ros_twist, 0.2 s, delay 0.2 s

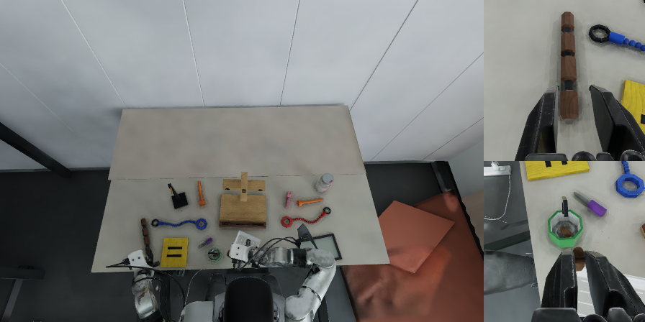R 189 61 83, 14 76 -64, 98 -17 1, 9. L 195 389 52, 77 28 -57, 35 -94 1, 22. Camera 78 22 1104, 44 1 -90, 3 -100 1

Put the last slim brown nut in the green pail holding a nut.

right_twist: {linear: {x: 0.001, y: 0.022, z: -0.021}, angular: {x: 0.22, y: 0.00, z: -0.10}}
right_gripper: {position: 0.003}
left_twist: {linear: {x: 0.000, y: 0.000, z: 0.000}, angular: {x: 0.00, y: 0.00, z: 0.00}}
left_gripper: {position: 0.022}
